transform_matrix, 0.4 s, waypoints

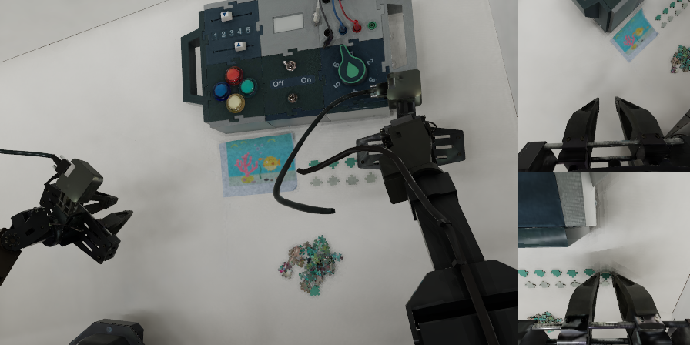R 375 -201 18, 0 -1 -100, 7 -100 1, 20. L 282 265 137, 24 -22 -94, -61 -79 3, 30. Camera 292 -200 859, 7 29 -95, 2 -96 -29
right matrix: 0.997 0.074 -0.003 0.375 0.074 -0.997 -0.013 -0.201 -0.004 0.013 -1.000 0.018; gripper: 0.020
left matrix: 0.751 -0.615 0.241 0.282 -0.574 -0.788 -0.221 0.265 0.326 0.028 -0.945 0.137; gripper: 0.030

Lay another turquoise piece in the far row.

right matrix: 0.998 0.065 0.006 0.381 0.065 -0.998 -0.013 -0.200 0.006 0.013 -1.000 0.013; gripper: 0.015
left matrix: 0.752 -0.614 0.240 0.282 -0.573 -0.789 -0.221 0.265 0.325 0.029 -0.945 0.137
